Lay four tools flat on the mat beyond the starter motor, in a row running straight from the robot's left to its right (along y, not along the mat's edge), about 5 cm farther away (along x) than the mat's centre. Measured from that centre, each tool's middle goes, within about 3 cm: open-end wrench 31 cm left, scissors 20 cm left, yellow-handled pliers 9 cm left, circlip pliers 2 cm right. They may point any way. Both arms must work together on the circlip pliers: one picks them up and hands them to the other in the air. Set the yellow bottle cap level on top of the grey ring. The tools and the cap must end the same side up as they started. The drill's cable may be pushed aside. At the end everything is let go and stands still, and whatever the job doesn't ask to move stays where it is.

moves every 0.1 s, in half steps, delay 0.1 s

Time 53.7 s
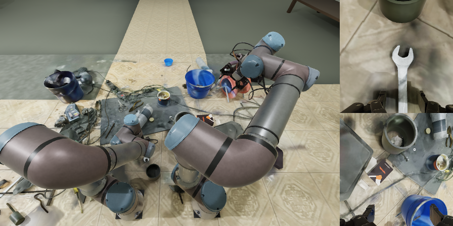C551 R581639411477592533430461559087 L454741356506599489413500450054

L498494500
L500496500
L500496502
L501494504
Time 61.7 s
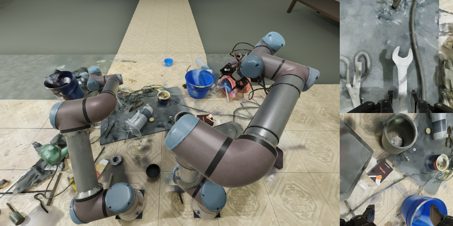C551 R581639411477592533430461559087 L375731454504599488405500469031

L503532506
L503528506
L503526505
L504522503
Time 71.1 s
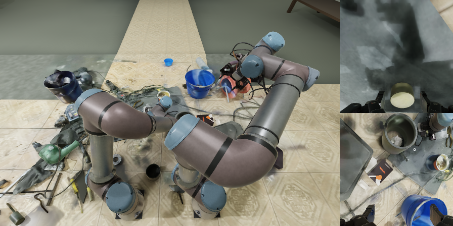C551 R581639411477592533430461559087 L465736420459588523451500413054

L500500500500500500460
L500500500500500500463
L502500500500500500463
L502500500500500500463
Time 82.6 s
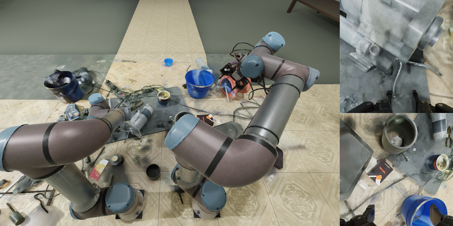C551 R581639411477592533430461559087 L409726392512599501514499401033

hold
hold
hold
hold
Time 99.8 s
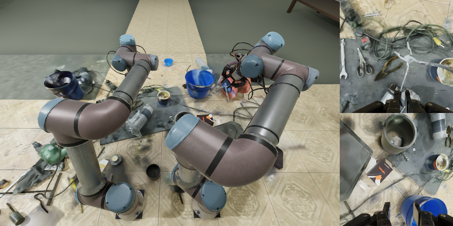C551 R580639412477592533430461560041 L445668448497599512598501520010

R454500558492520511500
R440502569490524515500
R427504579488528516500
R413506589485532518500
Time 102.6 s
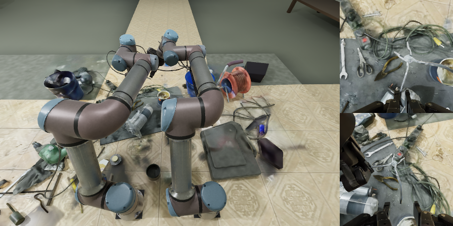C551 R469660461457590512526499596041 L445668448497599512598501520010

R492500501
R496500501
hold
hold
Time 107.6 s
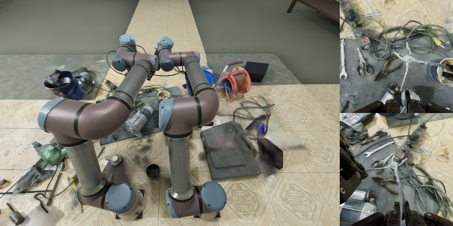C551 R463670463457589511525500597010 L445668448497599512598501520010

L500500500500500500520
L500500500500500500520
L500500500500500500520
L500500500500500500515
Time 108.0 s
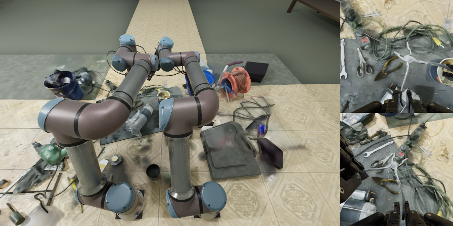C551 R464670463457589511525500597010 L445668448497599512598501520030

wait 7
L500488498
L499476496
L489450490501500496500
L482424485501500494500
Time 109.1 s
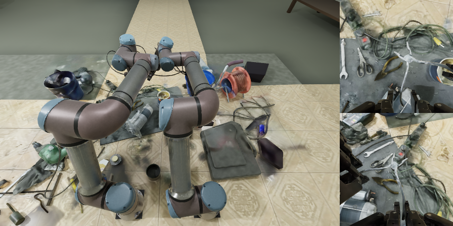C551 R463670463457590511525500597010 L445667448497599512598501520030

L465410479499500490500
L451402473500502486500
L438406469498502484500
L426410466498502484500
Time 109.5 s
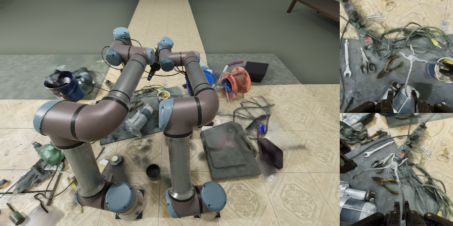C551 R463670463457590511525500597010 L441658446500599512598497520030

L441434474500500488500
L458454480499500492500
L475472489
L489484494
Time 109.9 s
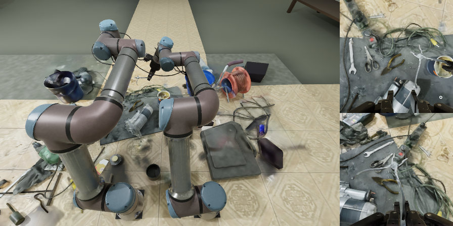C551 R463670463457589511525500597010 L434649443506599511598492519030

L494492497
L498494500
hold
hold
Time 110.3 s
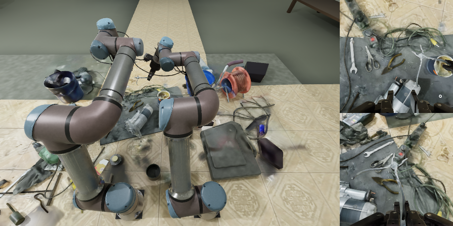C551 R463670463457589511525500597010 L433648442507599511598491519030

hold
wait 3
R500504502500498498490
R497510504503492496490
R495522509505484495490
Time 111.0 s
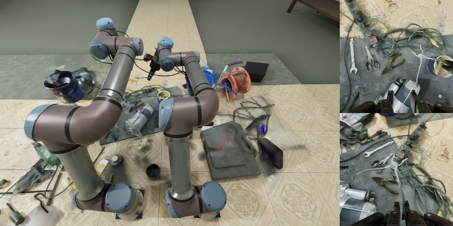C551 R464670463457590511525500597010 L433648442507599511598491519030

R492538517507474491490
R487554522510462487490
R484570528512450484490
R480584532515440480490
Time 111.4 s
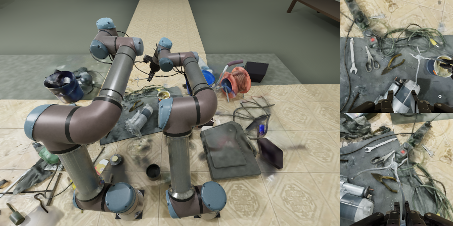C551 R463674465459591510515496599010 L433648442507599511598491519030

R477596533515430478490
R475606533515424478490
R475616533515418478490
R474622531515412478490
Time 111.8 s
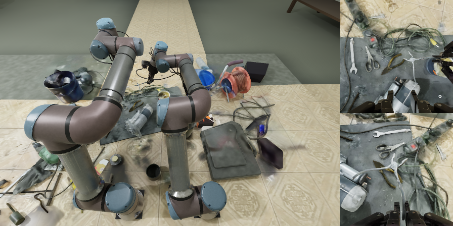C551 R460686469466594504483489598010 L433648442507599511598491519030

R474628529513408478490
R472630525513408480490
R473630521511408481490
R474626515508410483490
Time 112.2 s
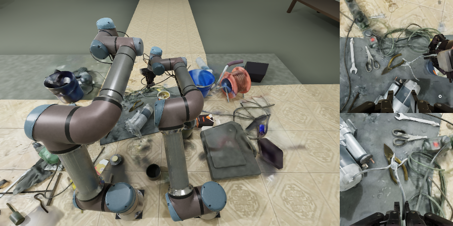C551 R458699472473596499451487586010 L433648442507599511598491519030

R476622511506414485490
R479612507504420486490
R481602504502428488490
R484588502501438490490
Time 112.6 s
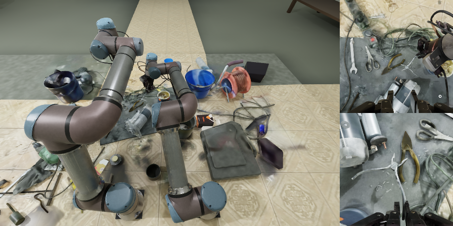C551 R455715474482598493421490560010 L433648442507599511598491519030

R486572500501450492490
R490554499501464494490
R492536499501476496490
R494522499500486498490
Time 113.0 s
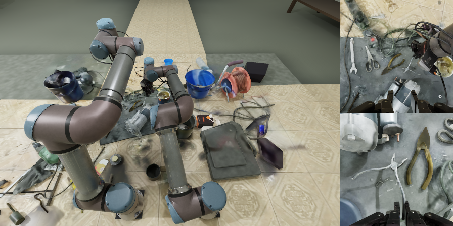C551 R454722474486599491411492545010 L433648442507599511598491519030

R496512499500492498490
R498508500
R498506500
R498504500
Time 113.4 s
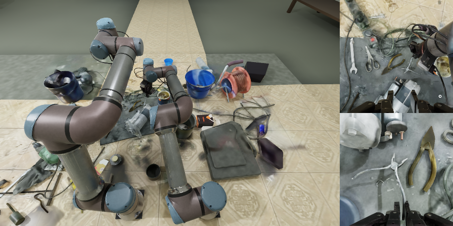C551 R453724474488599490409492540010 L433648442507599511598491519030

R498504500
hold
hold
hold
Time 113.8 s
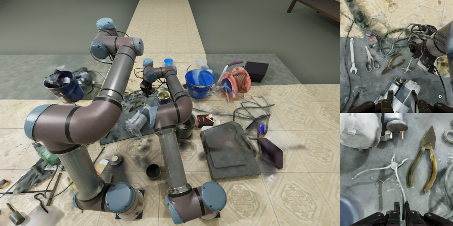C551 R453725474488599490409493540010 L433648442507599511598491519030

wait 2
R501510496497500495490
R499520492495500491490
R498532486494500485490
R498530488494500487490
R499534490495500489490
R499538494497500494490
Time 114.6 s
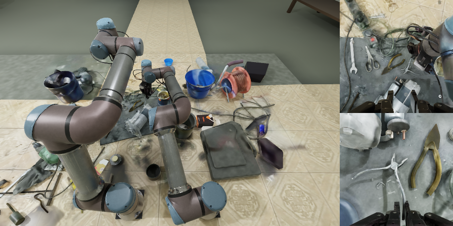C551 R453728473492599488408498540010 L433648442507599511598491519030

R501542496
R501536496
R500536498
R501536496
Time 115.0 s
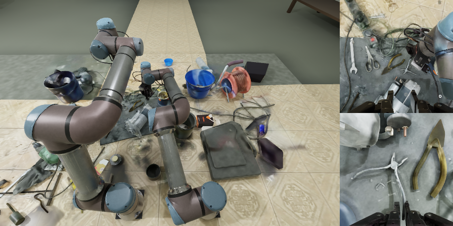C551 R453732472494599487408500540010 L433648442507599511598491519030

R500532498
R500528498
R500524498
R500518498
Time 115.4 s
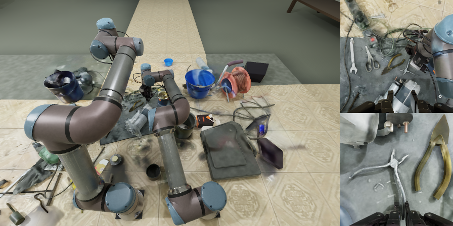C551 R453736472494599487408500540010 L433648442507599511598491519030

R500514498500500500514
R500510498500500500514
R500508498500500500514
R500504498500500500514
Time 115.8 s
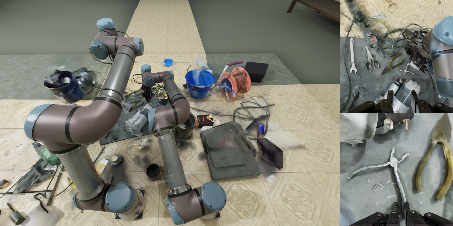C551 R453737472494599487408500540011 L433648442507599511598491519030

R500504498500500500512
R498504498
R498504498
R498504498
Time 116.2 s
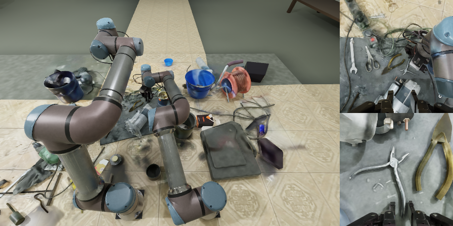C551 R453737472494599488408500540023 L433648442507599511598491519030

R500504498
R500504498
R500504498
R498504498
R500492498
R500480498
R499450494
R499422492
R495398477502500502500
R493384463
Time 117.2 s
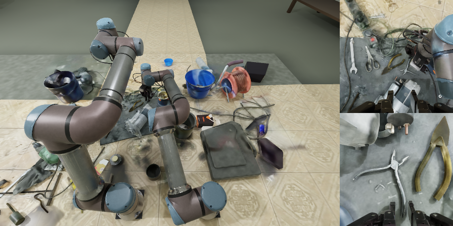C551 R453733471495599487408500540023 L433648442507599511598491519030

R492408467
R494438471
R496464481
R497480490
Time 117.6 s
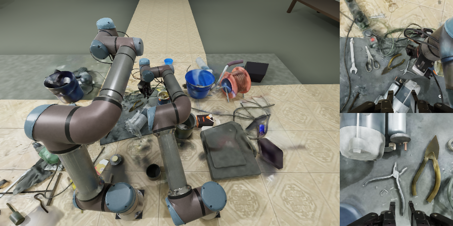C551 R452722468494599488408499540023 L433648442507599511598491519030

R499488494
R500492498
R500496498
hold
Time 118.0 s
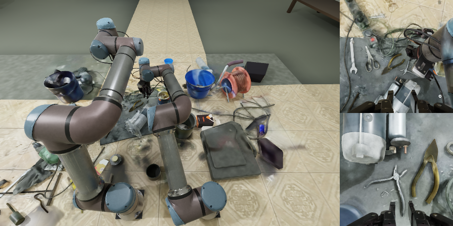C551 R452720467494599488408499540023 L433648442507599511598491519030

hold
hold
hold
hold
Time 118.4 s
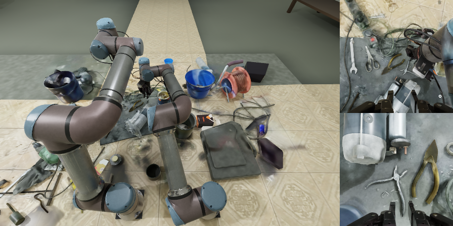C551 R452720467494599488408499540023 L433648442507599511598491519030

hold
hold
hold
hold
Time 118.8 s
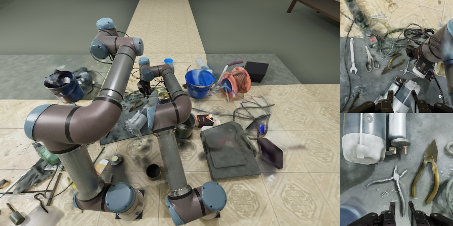C551 R452720467494599488408499540023 L433648442507599511598491519030

hold
hold
hold
hold
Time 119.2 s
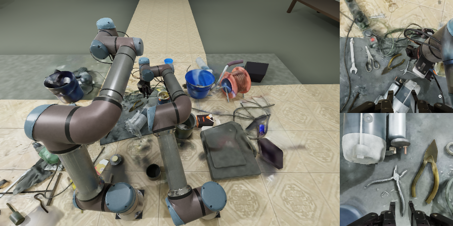C551 R452720467494599488408499540023 L433648442507599511598491519030

done
